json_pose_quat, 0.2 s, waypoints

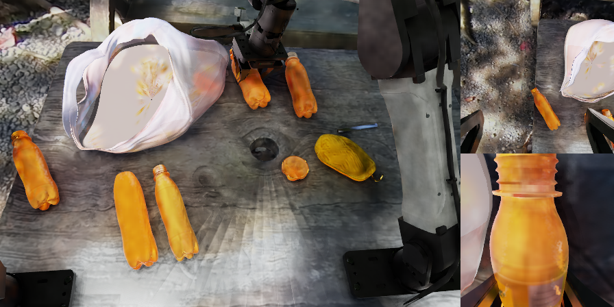R 427 -97 19, -1 22 -97, 23 -95 -22, 46. L 274 349 327, 49 -1 -87, -1 -100 0, 98. Camera -83 -1 550, 51 -7 -86, -7 -100 3
{"right": {"position": [0.427, -0.097, 0.019], "rotation": [0.112, -0.987, -0.118, -0.010], "gripper": 0.046}, "left": {"position": [0.274, 0.349, 0.327], "rotation": [0.003, 0.968, -0.005, 0.252], "gripper": 0.098}}

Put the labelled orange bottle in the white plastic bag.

{"right": {"position": [0.413, -0.104, 0.046], "rotation": [0.149, -0.985, -0.081, -0.016], "gripper": 0.036}}
